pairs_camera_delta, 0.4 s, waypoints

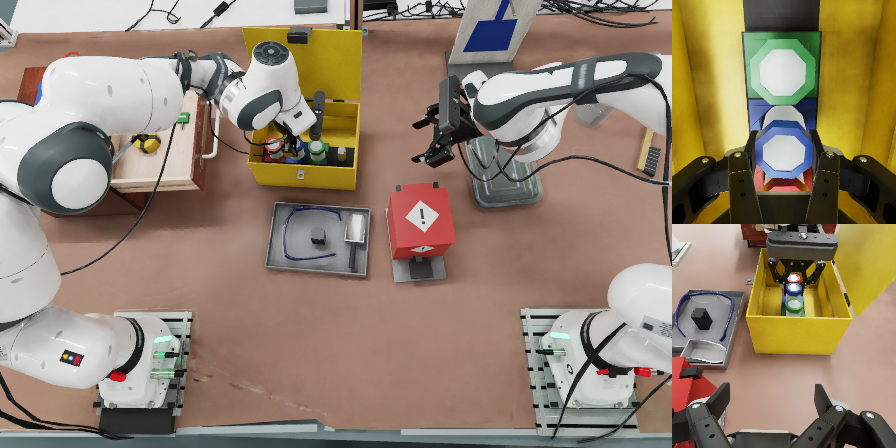R 188 -194 973, -66 18 73, 9 -95 31, 88. L -114 -216 1109, 5 33 94, -9 94 -33, 46. Camera 1038, -5 -32 -95

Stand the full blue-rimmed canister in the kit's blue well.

R: position x=+0 y=+0 z=+0 grip=-1 | L: position x=+1 y=+2 z=+7 rotation rx=+0.5 ry=+0.0 rz=-0.4 grip=-40
